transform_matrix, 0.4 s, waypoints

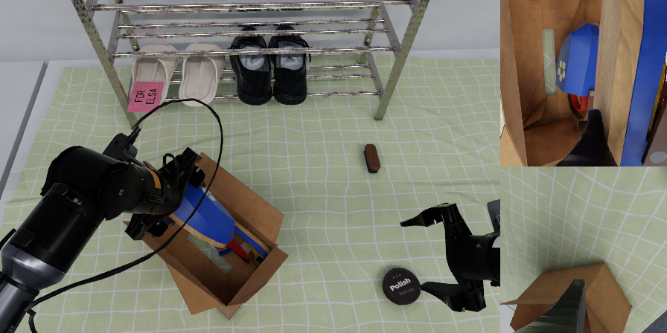R 202 -218 211, 35 40 -84, -86 -22 -47, 93. L 287 144 253, 37 -26 -89, 65 -62 45, 63. Camera 6 50 777, 54 -2 -84, -3 -100 0
right matrix: 0.376 -0.856 0.354 0.202 -0.888 -0.224 0.402 -0.218 -0.265 -0.465 -0.845 0.211; gripper: 0.093
left matrix: 0.669 0.645 0.368 0.287 0.741 -0.620 -0.260 0.144 0.061 0.447 -0.893 0.253; gripper: 0.063

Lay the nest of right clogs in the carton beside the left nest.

right matrix: 0.598 -0.727 0.337 0.201 -0.801 -0.546 0.244 -0.231 0.007 -0.416 -0.909 0.173; gripper: 0.092
left matrix: 0.671 0.657 0.345 0.285 0.740 -0.627 -0.243 0.146 0.056 0.418 -0.907 0.248; gripper: 0.023
